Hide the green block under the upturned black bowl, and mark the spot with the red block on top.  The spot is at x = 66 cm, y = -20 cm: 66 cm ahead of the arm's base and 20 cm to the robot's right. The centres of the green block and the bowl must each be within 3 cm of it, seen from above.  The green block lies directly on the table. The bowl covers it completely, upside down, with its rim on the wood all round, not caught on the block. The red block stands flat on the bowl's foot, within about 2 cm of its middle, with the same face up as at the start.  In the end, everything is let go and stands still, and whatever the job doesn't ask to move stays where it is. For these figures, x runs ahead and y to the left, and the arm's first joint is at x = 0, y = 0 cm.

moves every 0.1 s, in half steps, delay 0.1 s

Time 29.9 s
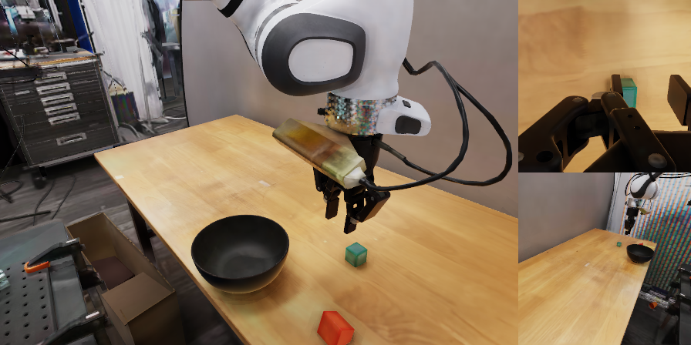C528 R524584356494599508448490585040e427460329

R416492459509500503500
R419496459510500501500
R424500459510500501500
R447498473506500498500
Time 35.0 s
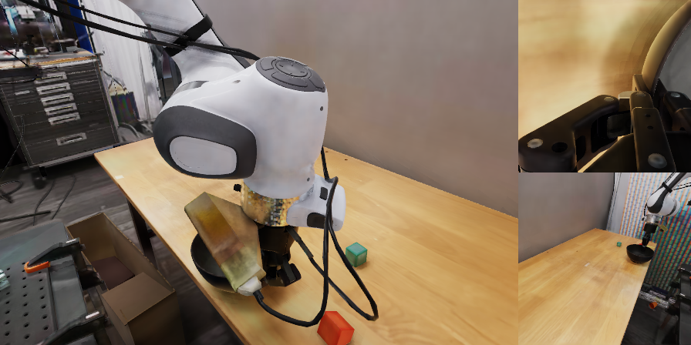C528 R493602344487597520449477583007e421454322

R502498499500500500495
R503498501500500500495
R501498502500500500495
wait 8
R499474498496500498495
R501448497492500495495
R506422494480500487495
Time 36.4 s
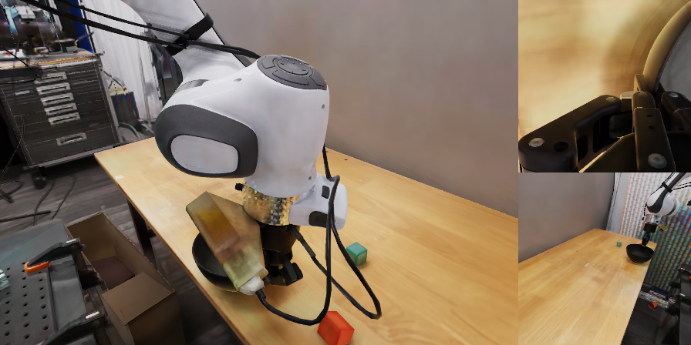C528 R494601344488597520449477583005e420453323

R508400490468500483495
R509392487459502477495
R509392487455502474495
R516400485454502473495
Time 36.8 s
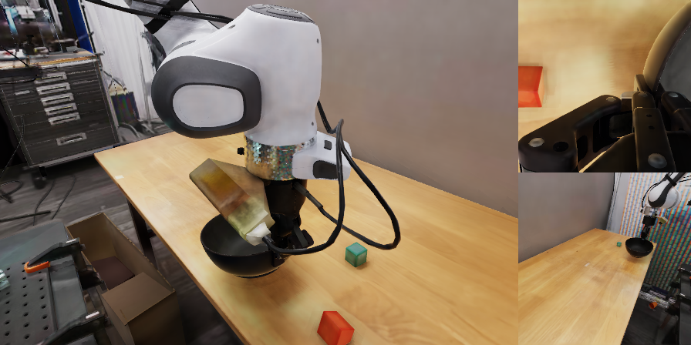C528 R500590344497600506447494584005e413449326

R525410484453502471495
R532422484453504471495
R538430485451504472495
R546434487451504472495
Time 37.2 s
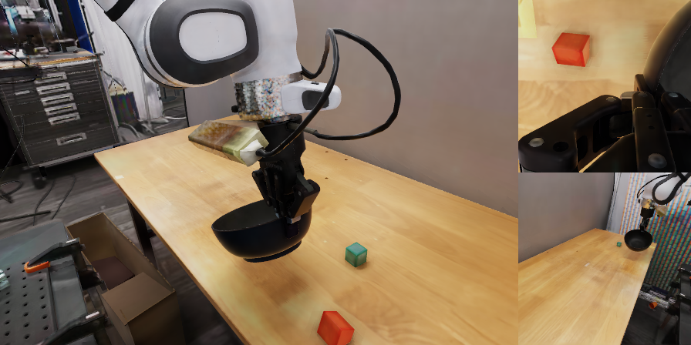C528 R505577343512598483447521582005e406445330

R555436489452504469495
R559442493452504469495
R563448495452504469495
R565456498451504468495
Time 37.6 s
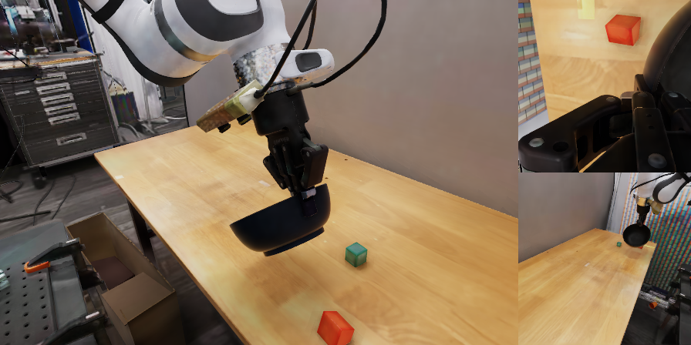C528 R512568343525588461452547574005e405445334

R570462502451504468495
R570468505451502468495
R572470508451502468495
R573474510450502466495
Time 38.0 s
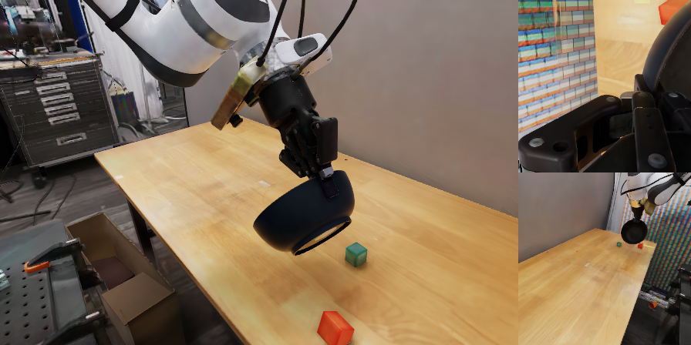C528 R520562344536572441461569561005e408448340

R574474514450500466495
R573476517450500466495
R572478520448500464495
R573482522448500464495
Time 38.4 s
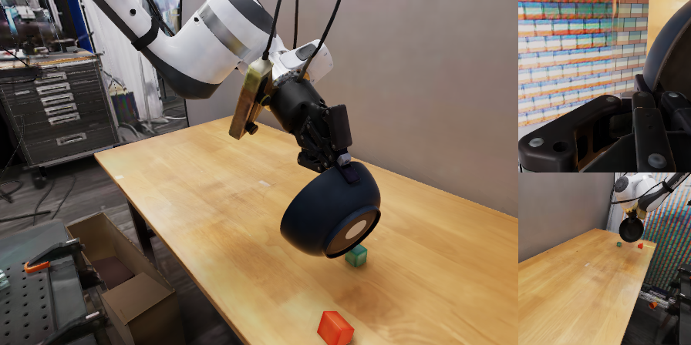C528 R528558346544550426472586542005e413454349

R573488524450498463495
R569500527450498463495
R568510528450498463495
R558526531448498464495
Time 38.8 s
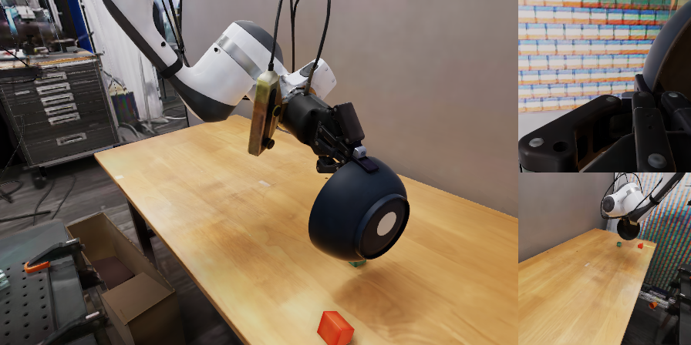C528 R534557348549528417484596523005e419463358

R552538533448496464495
R539548534451496465495
R529550534455496467495
R523544533462496470495
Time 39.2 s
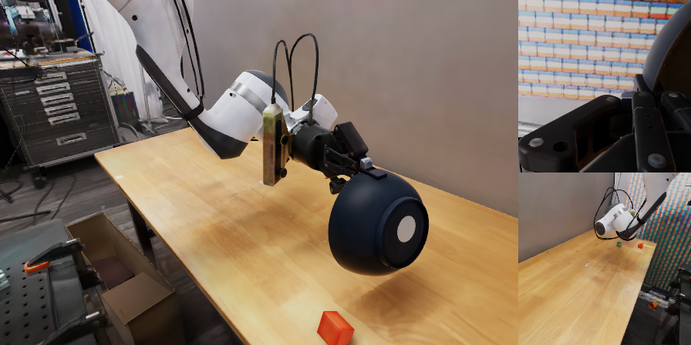C528 R539562352551497414499600496005e425483370

R520534528469494475495
R519526521477494479495
R517518515482496483495
R516514511486496485495
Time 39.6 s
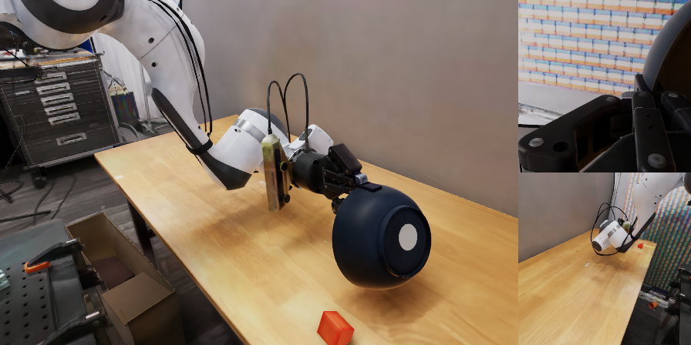C528 R539569356550481416508598482005e427499377

R515512509487496487495
R512514507487496487495
R512510507489496490495
R510508505492494491495
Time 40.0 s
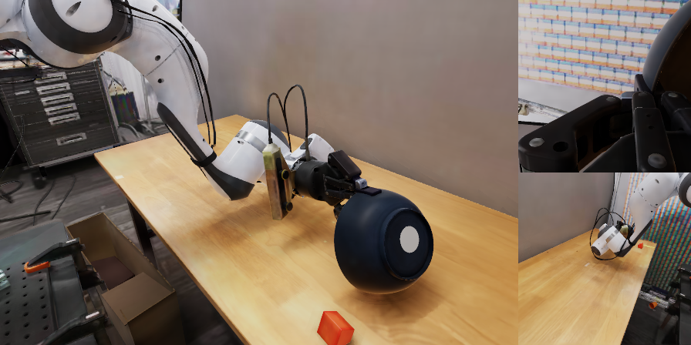C528 R540571356549475417511597478005e428505378

R510506505493494493495
R509504503496494493495
R509506503497494495495
R508506502497496495495
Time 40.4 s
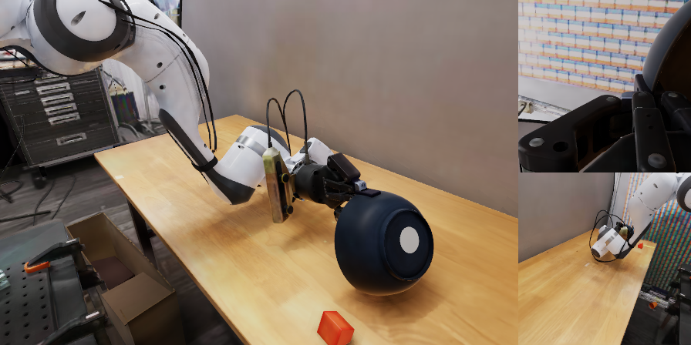C528 R540572357549473417512596476005e428508378

R510506501497496495495
R510506501497496495495
R510506501497496495495
R509506499497496495495
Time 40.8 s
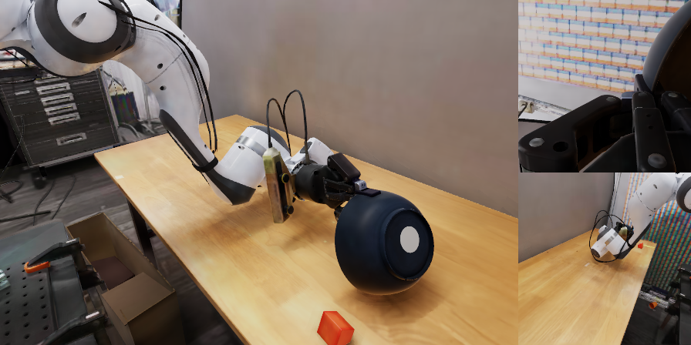C528 R540572357549472417513596476005e428508378

R508506497498496497495
R505506497
R504504495
R504504495
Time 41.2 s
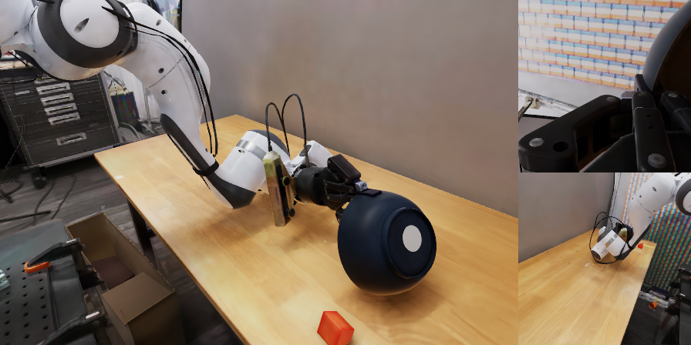C528 R541572358550470419515595474005e428510378

R502504496
hold
hold
R499502503
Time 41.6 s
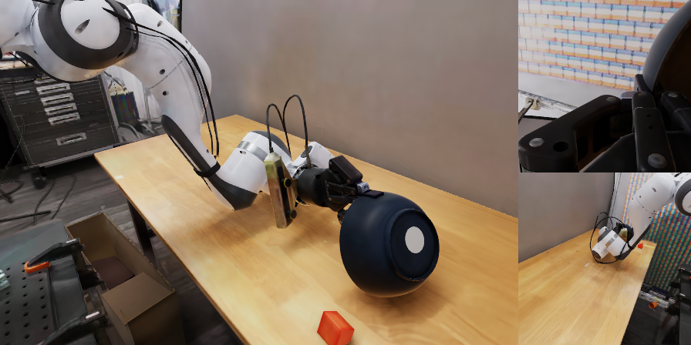C528 R541573357550470419516595474005e428510378

R499502503
R499504503
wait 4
R496502505501500502514
R492504510501500502505
R491506513504500502500
R492502510
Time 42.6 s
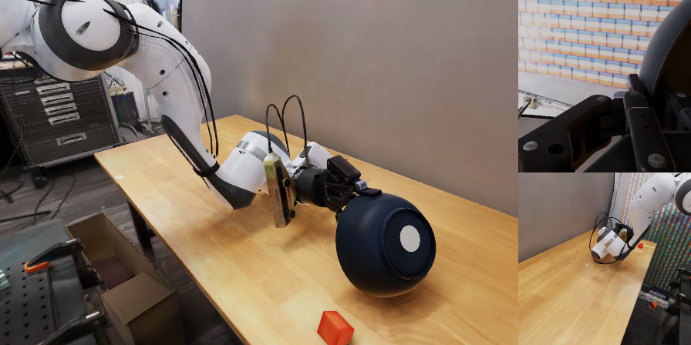C528 R541574358551471419515596475012e428510378

R493498507504500502507
R493496507505502504506
R491502508510502505500
R490504506514502507500
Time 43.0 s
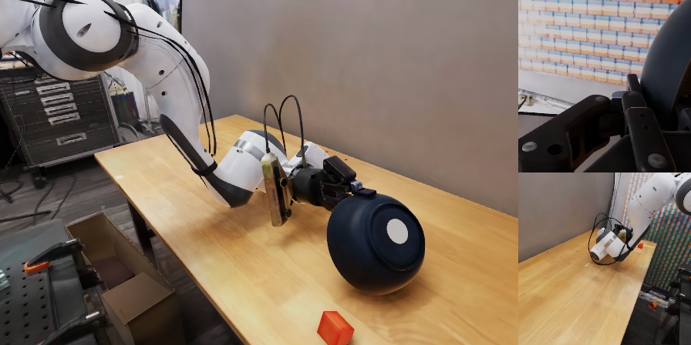C528 R540575360551473419514596477016e428510378

R489504505520504513509
R487504499528504518509
R484504498533504522517
R482502495536504527510
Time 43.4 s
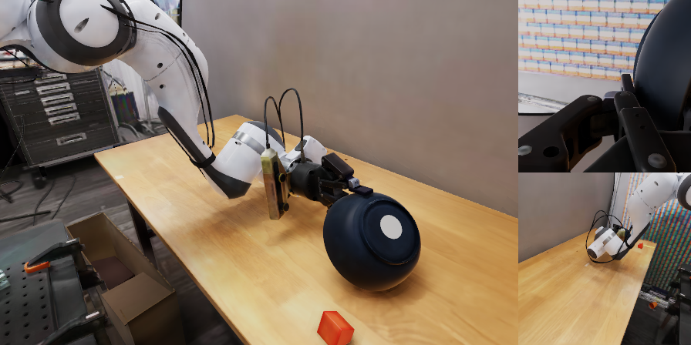C528 R540578364553484417510599488026e428506377

R478504492538504530519
R475506490539504532512
R472508487537504531523
R471512485536504529514
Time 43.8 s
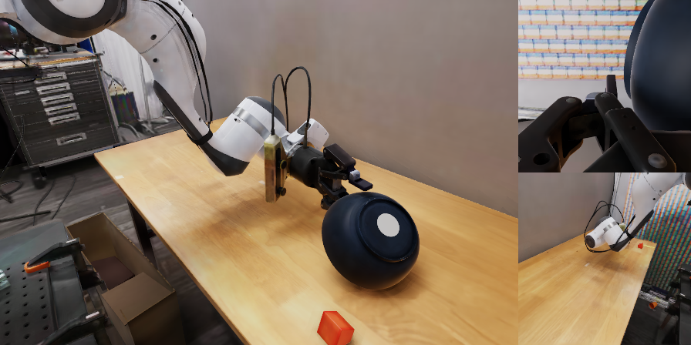C528 R540580367554507416498600508047e428496374

R470518483532502527528
R470524483529502527519
R472532482526502526524
R472536482522502524514
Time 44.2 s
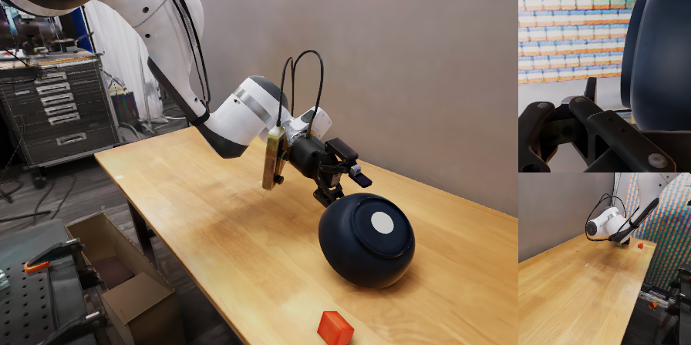C528 R539583368552528419488596525074e429487369

R471546485521502522512
R469556489521504522500
R469558492519504521500
R470556493517502520500
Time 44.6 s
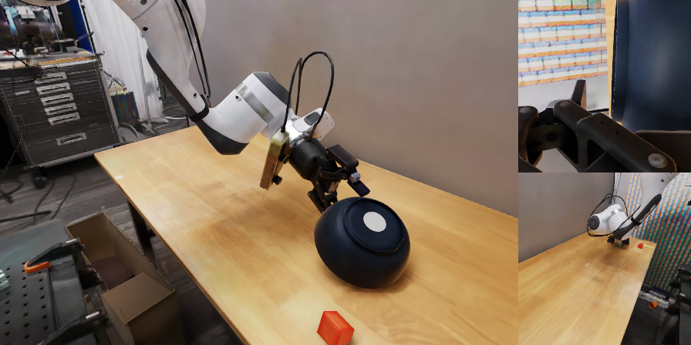C528 R538590369550542424480591537087e430485365

R472550494514502517500
R472546494513502516500
R471538495509502513500
R472532497506502513500
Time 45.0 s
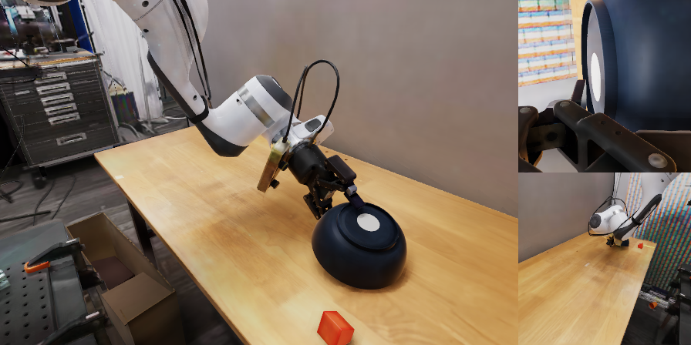C528 R536596371548551428475586544087e432485364

R470524498503504512500
R471520500503504512500
R472516501502502511500
R474512500500502507500
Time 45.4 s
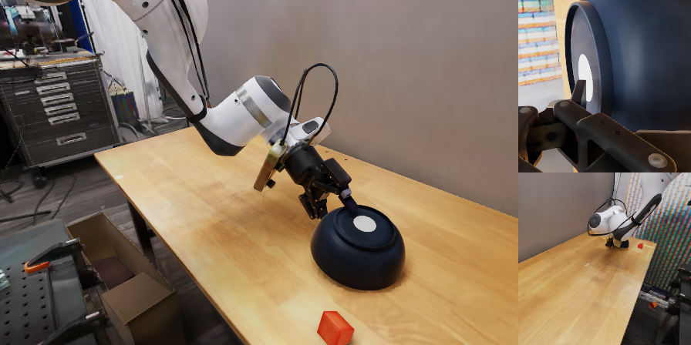C528 R534599374546554430473584547087e432485364

R473506503500502507500
R470502505497504507500
R468494509497504507500
R465482513496504505500
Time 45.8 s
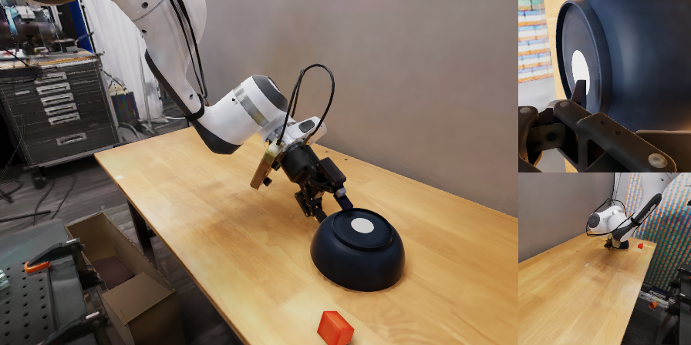C528 R532600377546556431471582549087e431484364

R465464513493504504500
R464450511493504504500
R468458499492504505500
R472472487492504505500
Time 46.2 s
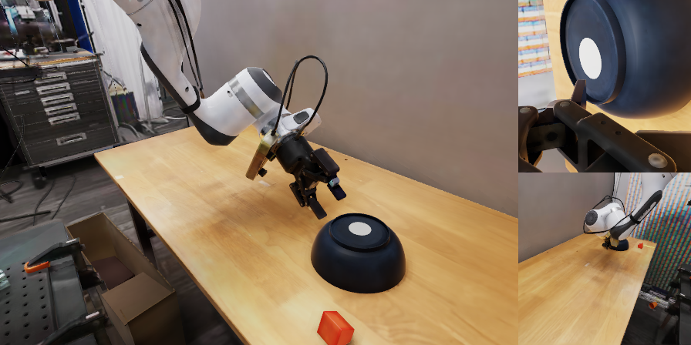C528 R530597382546557432471582550087e430483365

R475488476492506505500
R474498471492506505500
R474500471492506505500
R476500470492506505500
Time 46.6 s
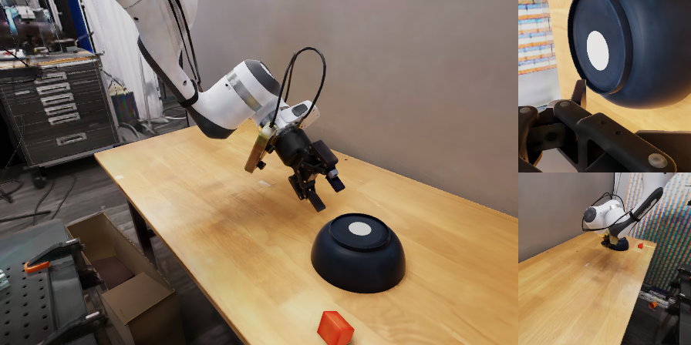C528 R529594384546557432471582550087e429481365

R480496477493504504500
R487494484495502503500
R493492493
R498494497
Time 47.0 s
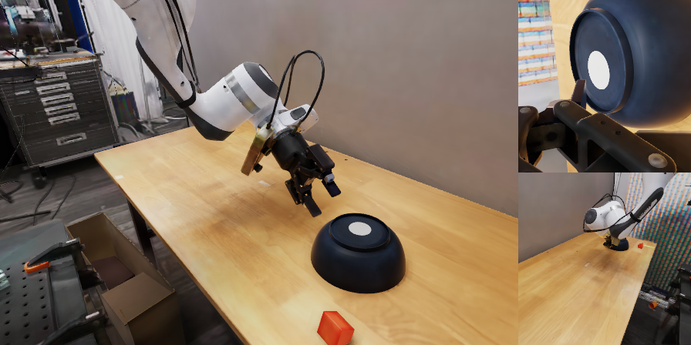C528 R527594381543556430471583548087e428481366

hold
hold
hold
hold
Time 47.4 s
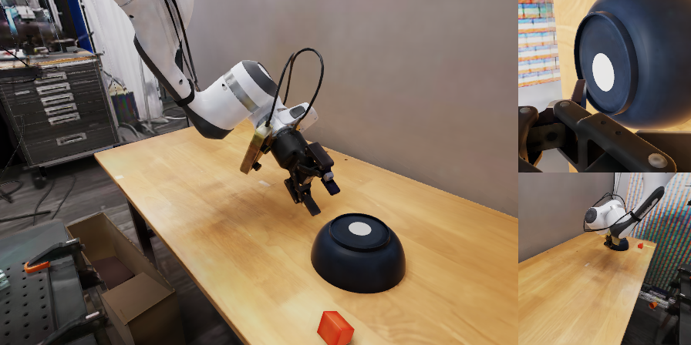C528 R526593380543556429470583547087e427480366

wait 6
R491480501508500505500
R478460500518500510500
R471444481527500516500
R466434462534498519500
R469446434536498519483
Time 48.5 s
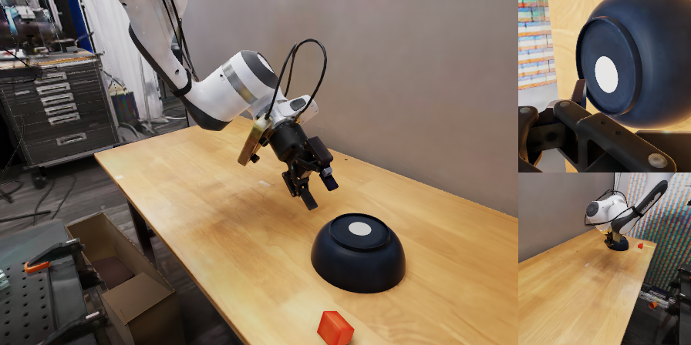C528 R525590380541560431468580551087e426476364

R470462417537498521483
R474480407537498521486
R477494408537496521500
R479498411536496519500
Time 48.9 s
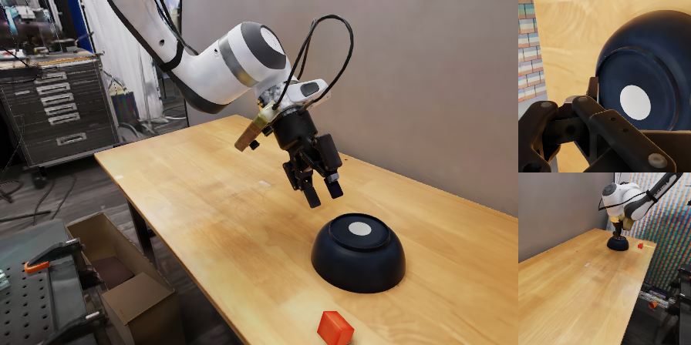C528 R523583367532576444460564565070e423462350

R480500418536496519500
R482498421536498519500
R483496423536498519500
R488494422535496518500
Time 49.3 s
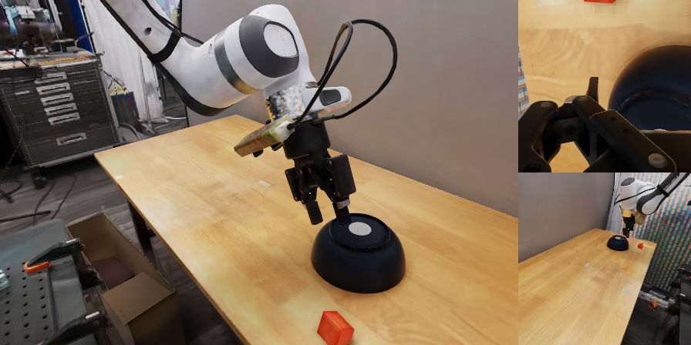C528 R522584353523588459454547575070e421456338

R491494423535496518500
R491494423535496518500
R492496424534496516500
R495496451525496510500
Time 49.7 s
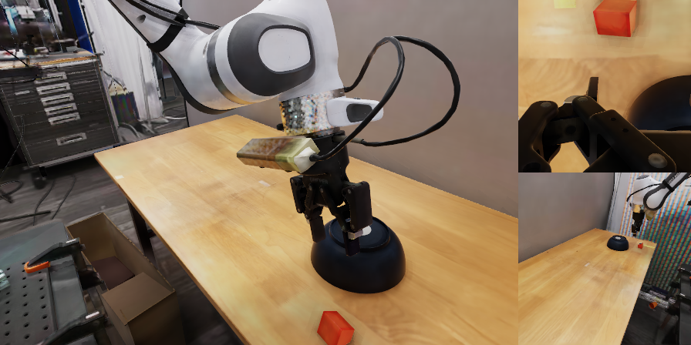C528 R521584339513596474450528582070e420454328

R497502459523498509500
R497506466522498508500
R498508468522498508500
R503508475516498506500
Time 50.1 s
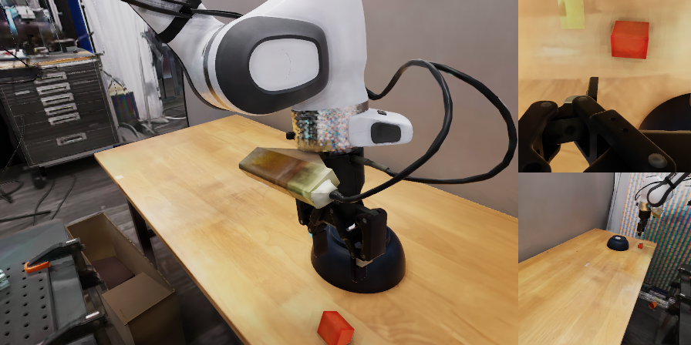C528 R520585330507599486449516584070e420453322

R503516482515498505500
R505522492513498506500
R505526497513498506500
R508526497512498504500
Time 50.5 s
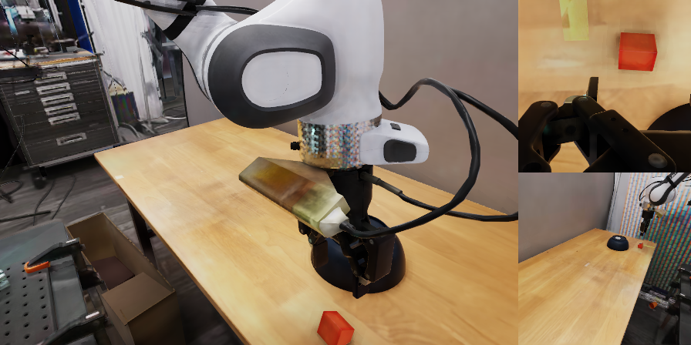C528 R519586326504600492448509585070e421454318

R512524497510500505500
R517522496509500503500
R518522495511500502500
R518520498509500503500
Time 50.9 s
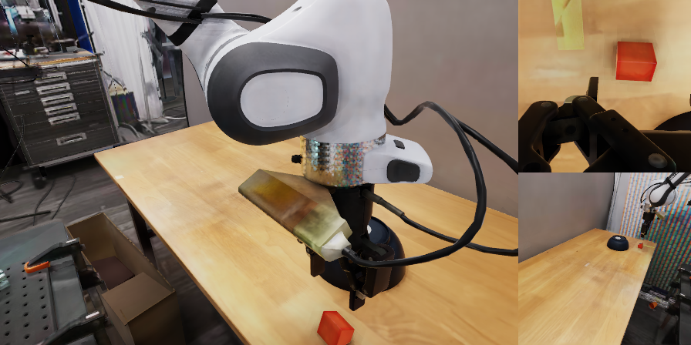C528 R518589325501600496448504585070e422455316

R519514500508500502500
R520510501506500501500
R519506504
R518504505
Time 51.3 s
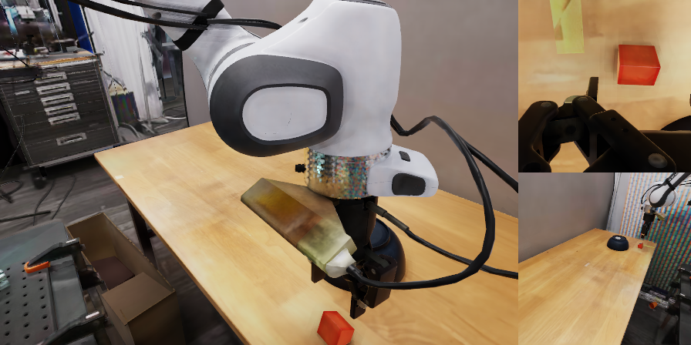C528 R518591324500600498448501585070e423456315

R517502504
R517502504
R513502501
R507504500
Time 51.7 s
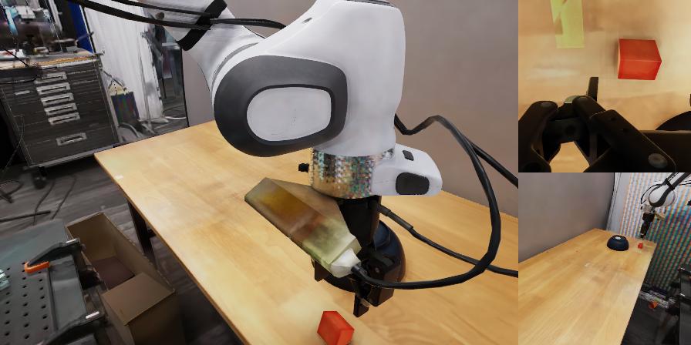C528 R520591325500600499448501585070e424457314

R503502501
hold
hold
hold
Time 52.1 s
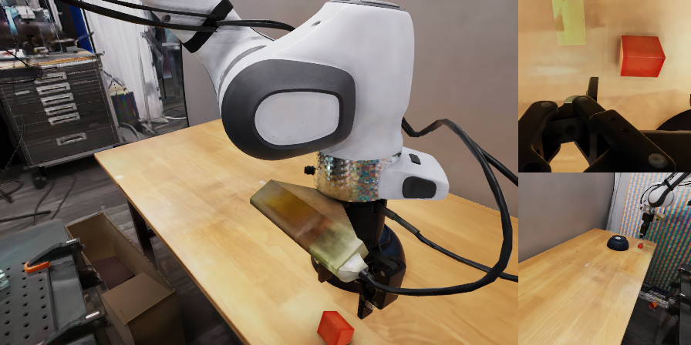C528 R521591325500600500448500585070e425458314

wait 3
R492518503
R488540508
R488558508
R492568505
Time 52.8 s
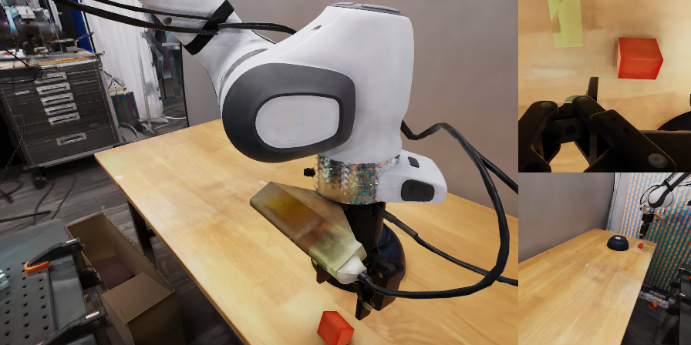C528 R520593325498600500448499585070e426458313

R498564504500502496500
R503548501497502495500
R505538497496502493500
R508530495496502493500
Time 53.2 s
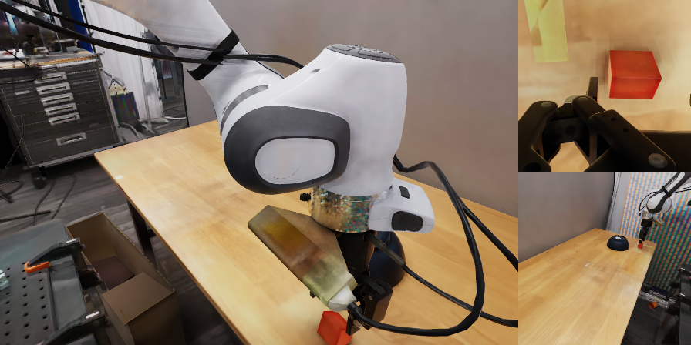C528 R518601326497600502448496585070e429462313

R509528496495502492500
R509528496493502493500
R509528496494502494500
R509528496494500494500
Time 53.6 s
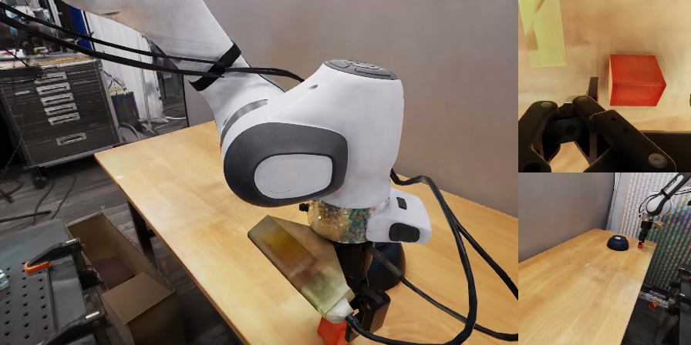C528 R518605326497600503448496585070e431463312

R511522495493502493500
R513518494493502493500
R515514493493502493500
R513512494493502493500
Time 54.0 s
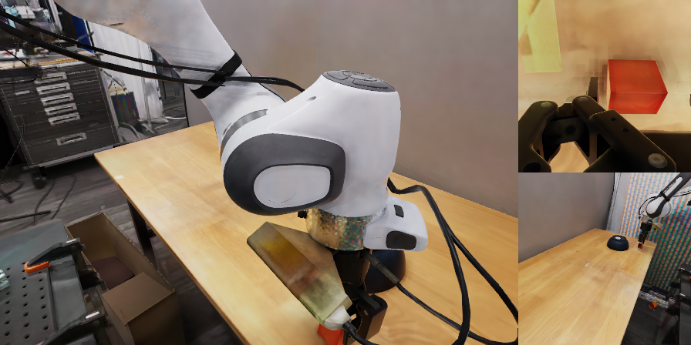C528 R517607327497600503448496585070e431465313

R515512493493502493500
R513512494493502493500
R513512494493502493500
R513510494493502493500
R513510494493502493460
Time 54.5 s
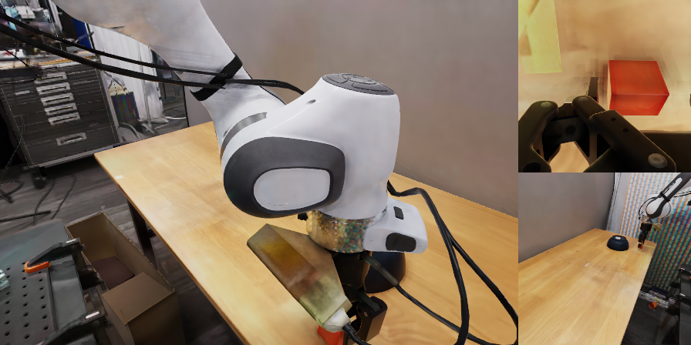C528 R517608327497600503448496585070e432465313

R513508494493502493460
R513508494494502494460
R509508496495500496460
R505506497496500498460
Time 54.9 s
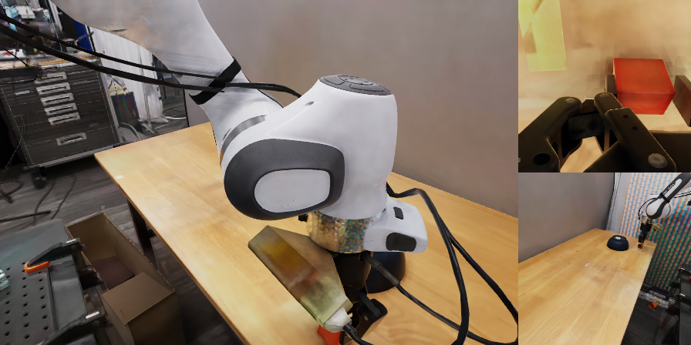C528 R519608326499600501448498586043e432465313

R503504498499500498461
R501504497499500498461
R499504498500500500461
R499504498
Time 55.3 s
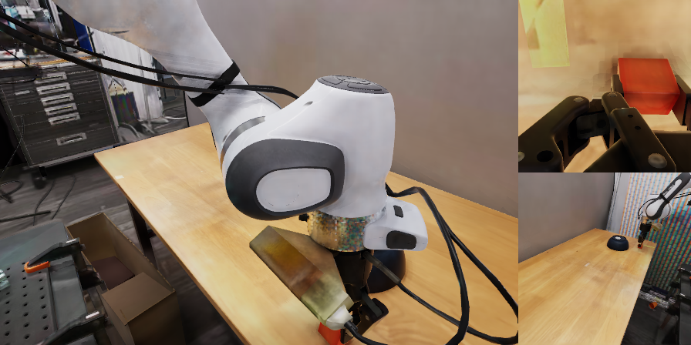C528 R519608326500600500448500586039e432465314

R497504499
R497504499
R497504499
R497504499
R497504499
R497504499
R497504499
R497504499
R497504499
R497504499
R497504499
R497504499
R497504499
R497504499
R497504499
R497504499
R497478499
R497452499
R497424499
R497396499
R496374505
R495362515
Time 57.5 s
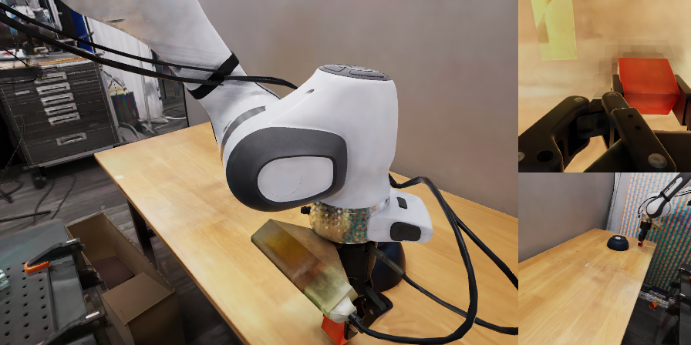C528 R520605325501600499448501586039e431464314

R498368537
R501380554
R508404571
R515426583
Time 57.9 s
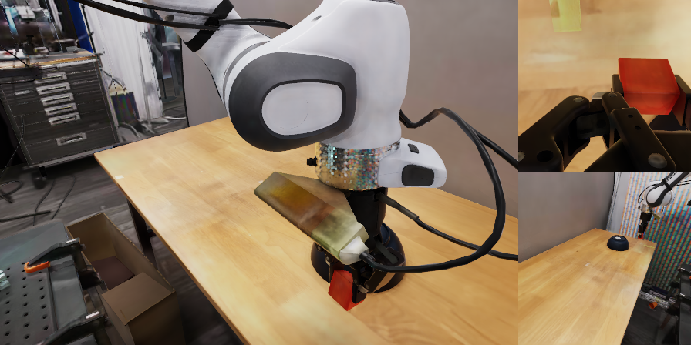C528 R523589329502600498448502585039e425458316

R522448593
R526460600503502505490
R530470602505502504490
R534478602505502504490
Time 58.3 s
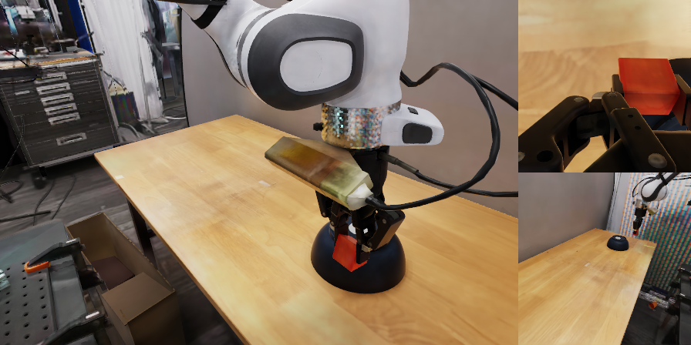C528 R527584340502600498447503585039e426458320

R537482598503502505490
R540484596503502505490
R530482569
R529490560
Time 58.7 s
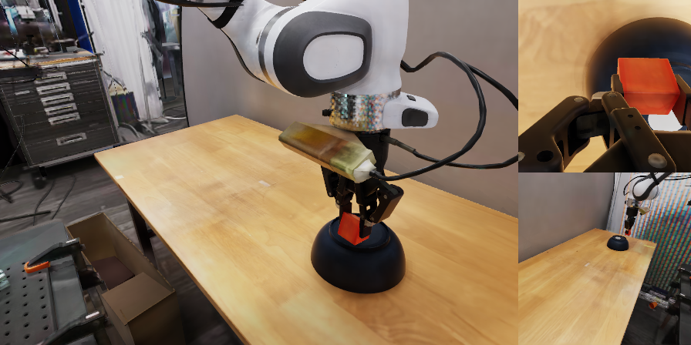C528 R532584354501600499448501585039e430462324

R525494550
R524496549
R518490539
R512494530
